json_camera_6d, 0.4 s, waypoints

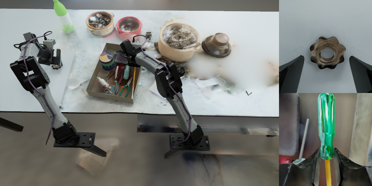R -27 -196 1029, 9 -21 97, 99 13 -6, 24. L -573 -197 1031, 6 0 100, 99 8 -6, 86. Camera 845, 0 -46 -89
{"right": {"position": [-0.027, -0.196, 1.029], "rotation": [0.109, -0.969, -0.220, 0.990, 0.125, -0.060], "gripper": 0.024}, "left": {"position": [-0.573, -0.197, 1.031], "rotation": [0.081, -0.997, -0.004, 0.995, 0.081, -0.060], "gripper": 0.086}}

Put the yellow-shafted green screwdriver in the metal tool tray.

{"right": {"position": [-0.029, -0.194, 1.034], "rotation": [0.109, -0.969, -0.220, 0.991, 0.122, -0.047], "gripper": 0.000}, "left": {"position": [-0.573, -0.197, 1.040], "rotation": [0.092, -0.995, -0.022, 0.994, 0.094, -0.054], "gripper": 0.087}}
